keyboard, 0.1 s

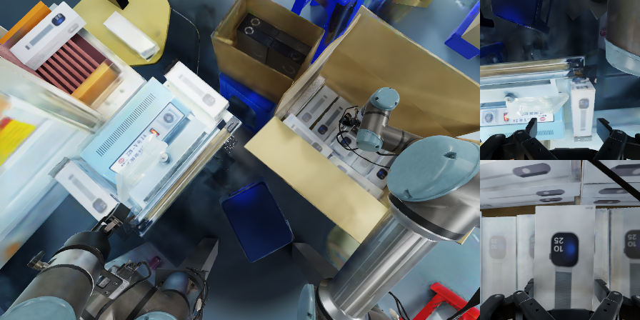R 468 987 250, 11 99 -11, -73 15 66, 88. L -323 530 -69, -31 90 31, -72 0 -70, 88. Camera 780, -2 99 14, 100 2 0

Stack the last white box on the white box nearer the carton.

R> a1 s2 i1 j1
